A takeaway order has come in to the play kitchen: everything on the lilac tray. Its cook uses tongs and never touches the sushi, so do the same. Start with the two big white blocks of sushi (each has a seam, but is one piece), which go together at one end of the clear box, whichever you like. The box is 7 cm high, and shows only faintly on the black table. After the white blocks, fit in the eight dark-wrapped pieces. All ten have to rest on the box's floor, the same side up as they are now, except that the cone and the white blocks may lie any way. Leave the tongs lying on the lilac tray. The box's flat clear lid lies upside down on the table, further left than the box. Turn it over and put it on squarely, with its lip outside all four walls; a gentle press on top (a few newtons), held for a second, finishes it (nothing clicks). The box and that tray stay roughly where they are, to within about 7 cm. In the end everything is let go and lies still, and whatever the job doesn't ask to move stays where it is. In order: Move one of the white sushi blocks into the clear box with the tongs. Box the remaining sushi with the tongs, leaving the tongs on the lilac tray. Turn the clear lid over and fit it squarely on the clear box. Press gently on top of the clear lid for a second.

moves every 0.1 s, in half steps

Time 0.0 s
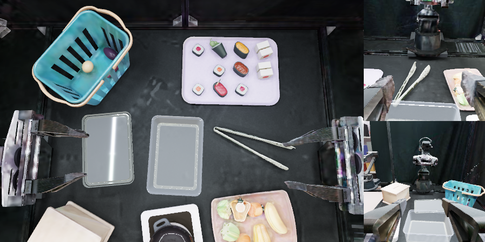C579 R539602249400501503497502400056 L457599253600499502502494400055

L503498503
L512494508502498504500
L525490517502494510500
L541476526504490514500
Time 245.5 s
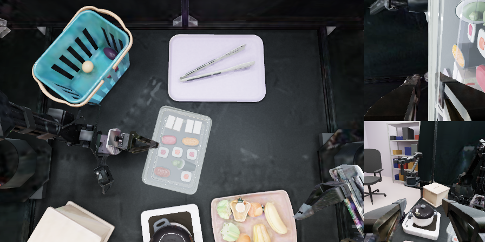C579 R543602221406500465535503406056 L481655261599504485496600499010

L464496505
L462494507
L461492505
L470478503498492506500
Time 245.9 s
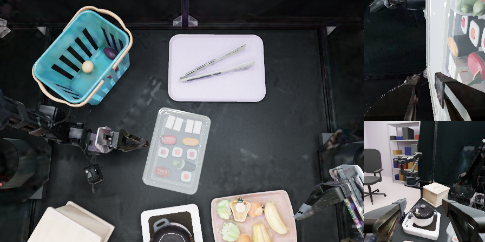C579 R543602221406500465535503406056 L475655263599504485496600500010

L480464501494484519500
L491450498478476528500
L495446493464472535500
L499446492446466538500
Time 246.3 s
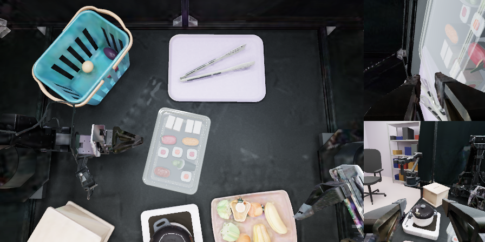C579 R543602221406500465535503406056 L472648264597523499477595480010

L502448491433460540500
L514444491423454539490
L525438490419450538490
L533438486417448537500
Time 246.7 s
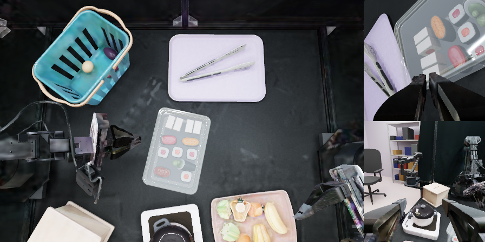C579 R543602221406500465535503406056 L472642263585551509468565431000

L541436483419448535500
L548438478426450533500
L554438478431454533500
L558446476447466533500
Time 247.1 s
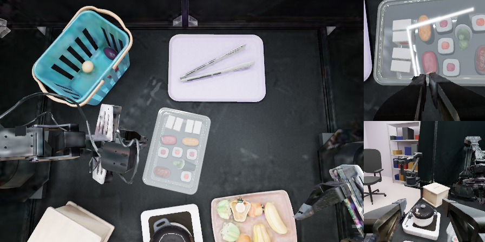C579 R543602221406500465535503406056 L477635261567574506486520403000

L561450476457476534500
L562452480472490532500
L562456480483504528500
L546466490492506515500
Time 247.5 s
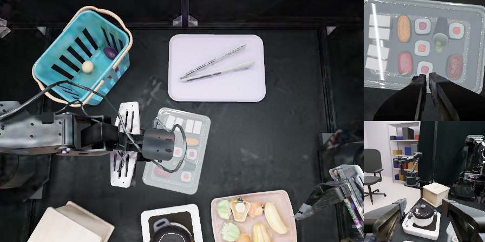C579 R543602221406500465535503406056 L484630258551586497491501400000

L531474498
L523478501501502496500
L520478504502502491500
L519480503502502491500
